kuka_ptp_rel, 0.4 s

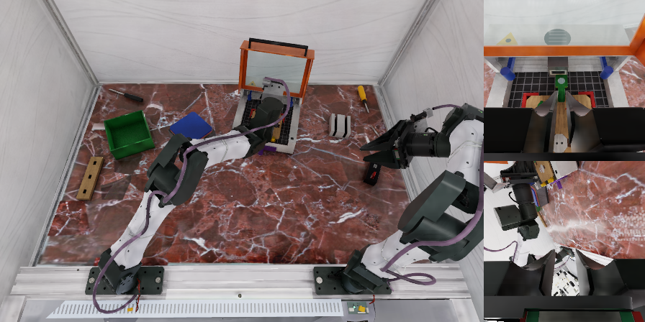R joints -35 92 81 -80 -51 6, 281 -334 227, 44 64 -63, -44 -45 -77, 29. L joints -45 141 106 17 -30 -9, 529 -102 107, 94 -21 -26, -22 -98 0, 9. Camera -120 2 857, 51 -1 -86, 0 -100 1

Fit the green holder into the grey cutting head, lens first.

R: GRIP(29.7)
L: PTP_REL {A1 -0.02, A2 -0.02, A3 0.09, A4 -0.26, A5 -0.04, A6 0.04}
L: GRIP(0.0)
